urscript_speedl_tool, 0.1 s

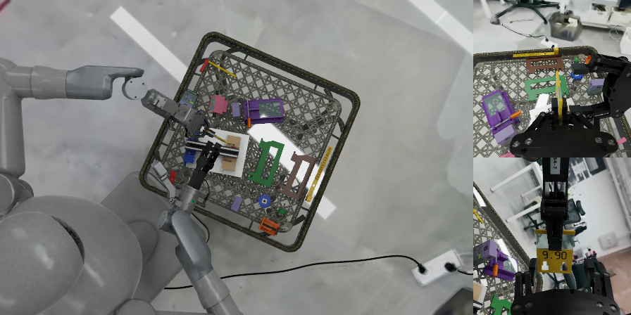R -72 1217 154, 43 0 90, 39 -90 -19, 64. L -79 1214 195, 80 44 -41, -47 2 -88, 3. Camera 1491, 0 99 10, 100 0 0

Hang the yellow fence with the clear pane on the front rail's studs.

speedl(in_tool([-0.060, -0.030, -0.052, 0.44, -0.19, 0.31]), a=5) # right
rq_move(19) # right
speedl(in_tool([-0.088, 0.036, -0.036, -0.34, -0.36, 0.47]), a=5) # left
rq_move(255) # left
